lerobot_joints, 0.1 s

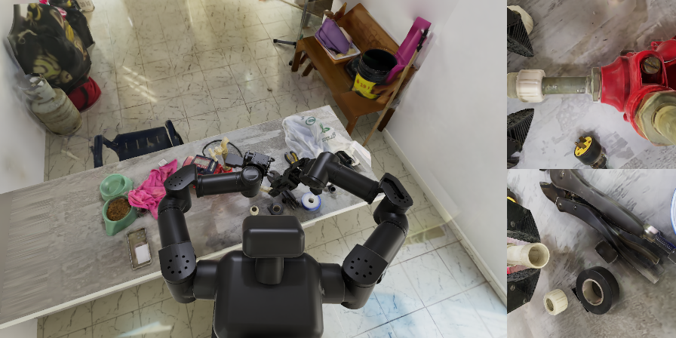R joints -76 -41 79 -101 117 -55 -28, 451 -16 65, 2 59 -81, -95 26 17, 31. L joints -79 23 -91 -101 160 -64 90, 469 58 58, 7 8 -99, 96 -27 5, 64. Camera -148 25 1228, 52 3 -85, 3 -100 -1
{"right_j1.pos": -76.2, "right_j2.pos": -41.2, "right_j3.pos": 78.9, "right_j4.pos": -101.5, "right_j5.pos": 116.7, "right_j6.pos": -54.9, "right_j7.pos": -27.5, "right_grip.pos": 33, "left_j1.pos": -79.2, "left_j2.pos": 22.6, "left_j3.pos": -91.1, "left_j4.pos": -101.3, "left_j5.pos": 159.5, "left_j6.pos": -64.0, "left_j7.pos": 89.7, "left_grip.pos": 67}

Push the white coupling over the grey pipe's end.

{"right_j1.pos": -76.2, "right_j2.pos": -41.2, "right_j3.pos": 78.9, "right_j4.pos": -101.5, "right_j5.pos": 116.7, "right_j6.pos": -54.9, "right_j7.pos": -27.5, "right_grip.pos": 0, "left_j1.pos": -84.9, "left_j2.pos": 18.4, "left_j3.pos": -95.4, "left_j4.pos": -91.9, "left_j5.pos": 170.0, "left_j6.pos": -58.6, "left_j7.pos": 90.0, "left_grip.pos": 67}
